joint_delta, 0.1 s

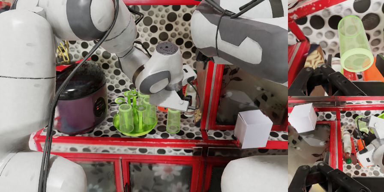R joints 3 -62 10 -160 5 127 8, 354 -177 407, 49 0 -87, 2 100 2, 87. L joints -13 25 -15 -123 34 167 -39, 567 -74 108, 35 -13 -93, 34 94 0, 74. Camera -308 -6 738, 84 6 -54, 5 -100 -2

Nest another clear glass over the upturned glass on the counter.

L554430437486424441567499
